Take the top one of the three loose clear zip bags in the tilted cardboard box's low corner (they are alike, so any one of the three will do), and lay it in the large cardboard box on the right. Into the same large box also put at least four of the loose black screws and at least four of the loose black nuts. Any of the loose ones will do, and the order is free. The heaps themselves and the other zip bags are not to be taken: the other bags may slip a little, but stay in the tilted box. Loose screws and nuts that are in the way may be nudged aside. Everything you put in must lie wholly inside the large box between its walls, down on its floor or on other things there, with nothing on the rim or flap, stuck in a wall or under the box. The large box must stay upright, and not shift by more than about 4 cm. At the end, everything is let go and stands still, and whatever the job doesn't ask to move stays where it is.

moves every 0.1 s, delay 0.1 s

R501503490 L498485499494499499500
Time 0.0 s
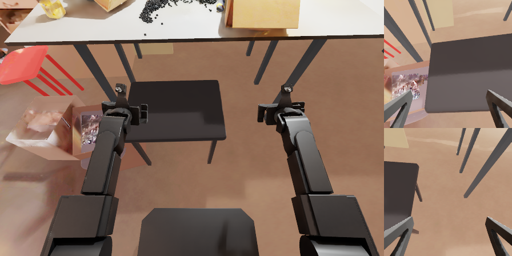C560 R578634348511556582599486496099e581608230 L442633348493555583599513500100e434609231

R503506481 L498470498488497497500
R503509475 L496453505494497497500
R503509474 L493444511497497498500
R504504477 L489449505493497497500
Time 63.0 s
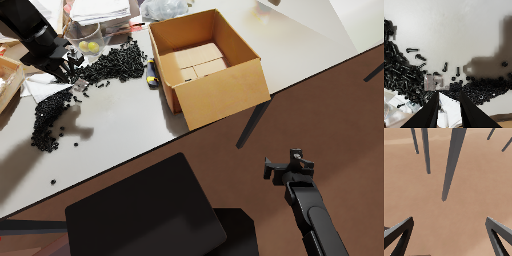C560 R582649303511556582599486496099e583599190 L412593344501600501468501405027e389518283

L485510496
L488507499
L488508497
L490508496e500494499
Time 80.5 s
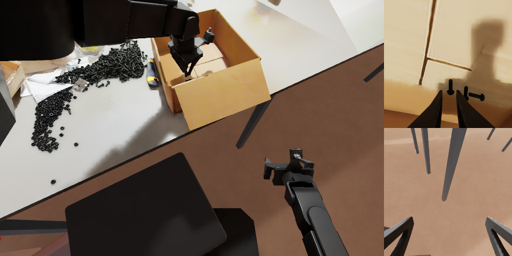C560 R582649303511556582599486496099e583599190 L497605366500600500558500418018e450518315

L490431502
L485422506504500498500
L476435501503496500500
L472448495503493501500
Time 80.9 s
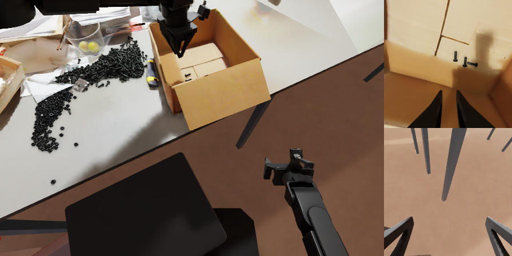C560 R582649303511556582599486496099e583599190 L489582366497600500561502421018e440505312

L472463492502494500500
L473469493502496500500
L471476494502496500500
L469479493502496500500
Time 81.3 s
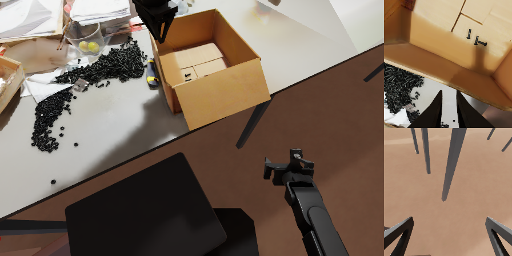C560 R582649303511556582599486496099e583599190 L478573364496600502568504426018e430498308

L466483494503495501535e475481485
L465486494503495502535e477482485
L467490493502495502521
L468493493502495501500
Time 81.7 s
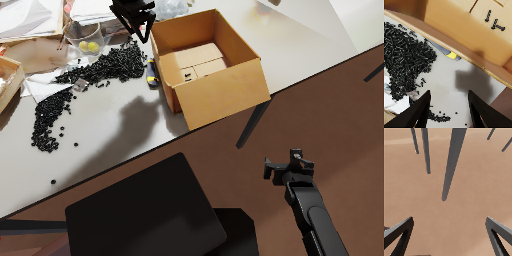C560 R582649303511556582599486496099e583599190 L464570362494600503573507432051e421494303

L466496493502495501500
L466496494502495501500
L466497495503494501500
L466498495503494501500
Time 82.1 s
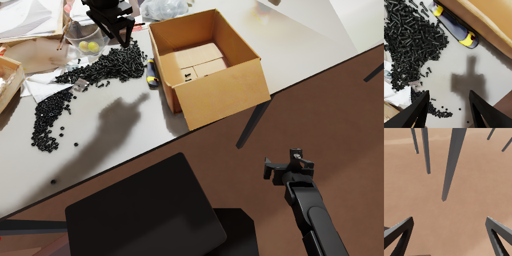C560 R582649303511556582599486496099e583599190 L450573360491600504579509439053e412494299

L466500494502495501500
L466502495502494501500e476507485
L468504494502494502500e477510485
L472510492501494499500
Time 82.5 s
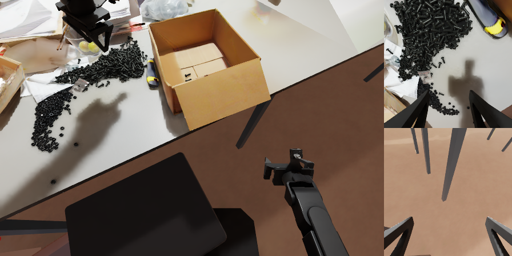C560 R582649303511556582599486496099e583599190 L433574359487599507584515448053e404496293

L473514491500495500500
L471513492501495501500
L470514492501494501500
L469517491500494501500
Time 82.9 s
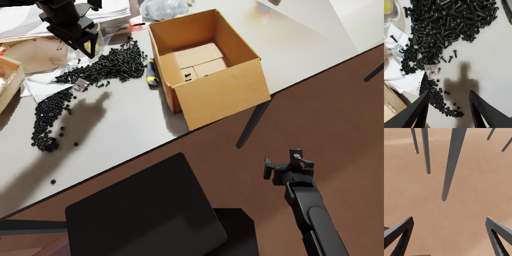C560 R582649303511556582599486496099e583599190 L422580357485599508588517455053e397500289

L469519492500495501500e484517488
L469519493500496500500e484518488
L470520494500496498500
L470516498
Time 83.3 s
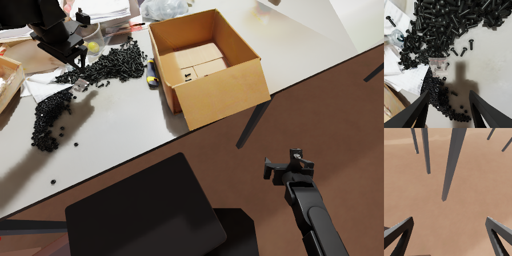C560 R582649303511556582599486496099e583599190 L413588353484598506589517457053e393505286

L481508499
L485512498
L488515498e495513497
L488518496e495515497
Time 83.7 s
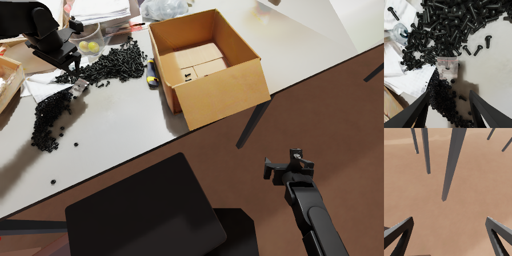C560 R582649303511556582599486496099e583599190 L406594354483598508589518458053e392508285

L492514497
L494506502
L496503503
L499505502
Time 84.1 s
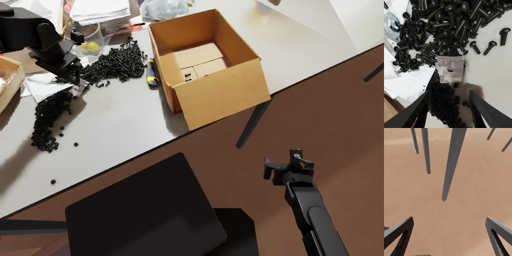C560 R582649303511556582599486496099e583599190 L403600352483598506589518459053e391512285

L500505501
L500504502
L501504502
L501504502
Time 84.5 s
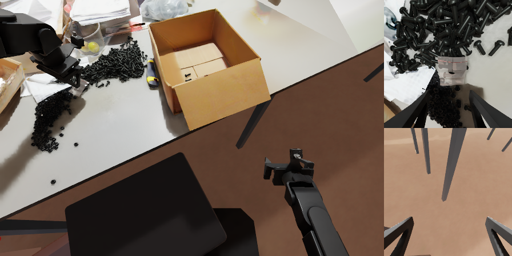C560 R582649303511556582599486496099e583599190 L402603352483598506590518459053e391513285

L502501502
L503499503
L504497503
L504497503
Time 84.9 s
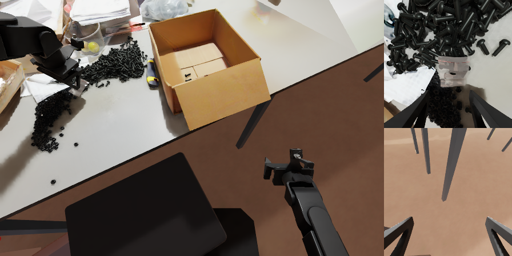C560 R582649303511556582599486496099e583599190 L402604351483598506590518460053e391514285

L504498503
L504497503
L504497503
L504498503
L503498502
L501498501
hold
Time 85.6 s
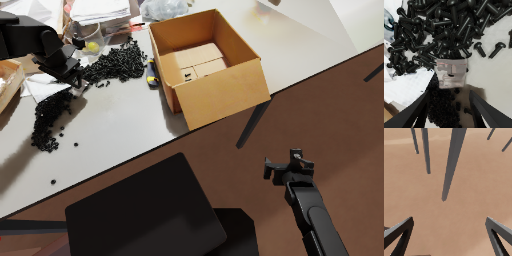C560 R582649303511556582599486496099e583599190 L403604352483598506590518459053e391514285

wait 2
L499505500499500497500
L499510499498500495500
L496511498498499497500
L497512497498499498500
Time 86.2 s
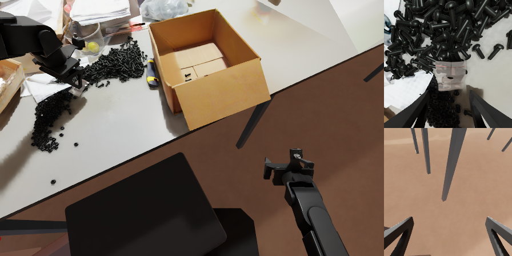C560 R582649303511556582599486496099e583599190 L402606352487599505590514458053e392515286

L499510498
L500510498
L500511498499500499500
L500508498
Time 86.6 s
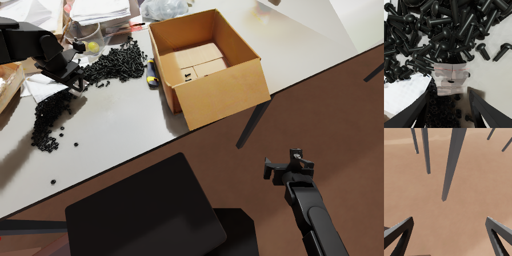C560 R582649303511556582599486496099e583599190 L402608352489599505590512459053e392517286

L500506498
L500506499
L500507498
L500507498
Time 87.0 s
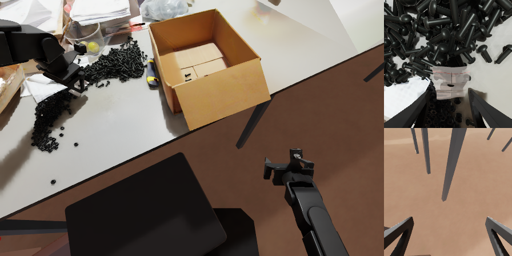C560 R582649303511556582599486496099e583599190 L402610352489599505590512458053e392518287

L501505498
L501504498
L501503498499500499495
L500504498499500499495
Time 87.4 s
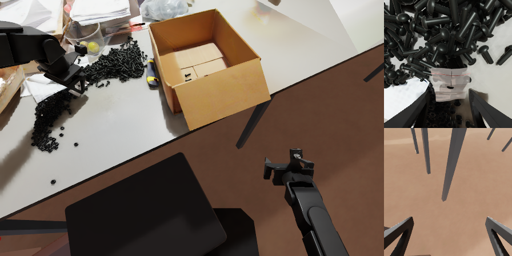C560 R582649303511556582599486496099e583599190 L402610352489599505590512458051e393518287

L500504498499499500495
L500502498499499500495
L502501499500500499495
L501500500500500500495
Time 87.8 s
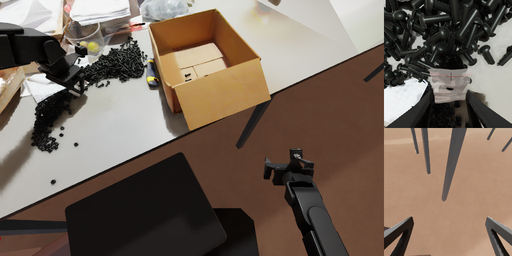C560 R582649303511556582599486496099e583599190 L402611352490599505591511459042e393518287

L500500499499500500495
L501500499500500500495
L500500500500500500495
L500500499500501500495
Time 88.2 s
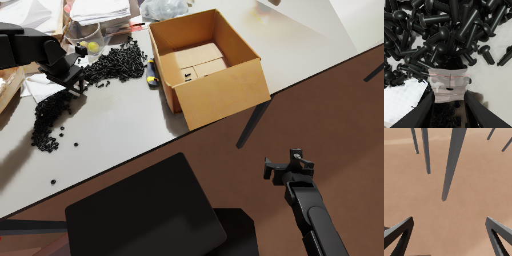C560 R582649303511556582599486496099e583599190 L402611352490599504591511459039e393519287

L500500500500500500495
L500500499500500500508
hold
hold
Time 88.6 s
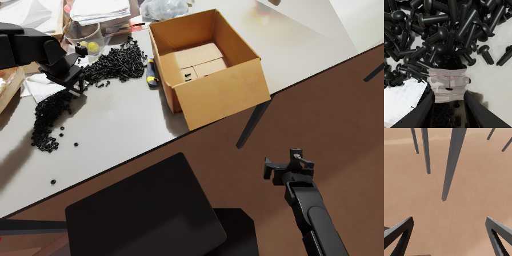C560 R582649303511556582599486496099e583599190 L402611352490599504590511459038e393518287

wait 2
L499497500
L499495500
L499487500
L499479501
L501473503
L497467506
